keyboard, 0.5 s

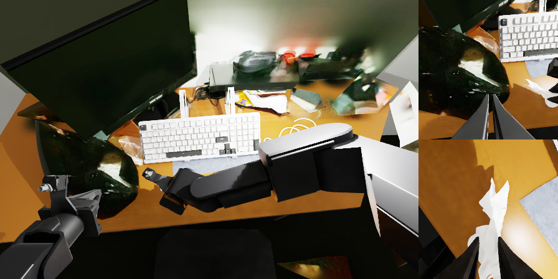R -99 575 135, -24 96 11, 43 1 90, 23. L -268 444 107, 0 64 77, 100 -1 0, 5. Base. Camera 625, 0 87 50, 100 0 0

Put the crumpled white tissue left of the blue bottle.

R> f15 s2 x4
